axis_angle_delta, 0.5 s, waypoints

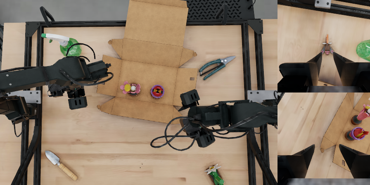R -29 -151 103, -11 45 -88, 94 34 6, 66. L 100 265 69, -2 31 -95, 98 18 4, 29. Camera -1 -3 847, 9 2 -100, 0 -100 -2

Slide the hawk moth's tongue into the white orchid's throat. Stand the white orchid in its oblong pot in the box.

right position: -13.4 -8.1 1.3; rotation: -0.34 -0.27 0.90 39.6; gripper: 6.7
left position: 0.2 1.3 -4.2; rotation: 1.00 0.05 0.04 9.2; gripper: 2.8
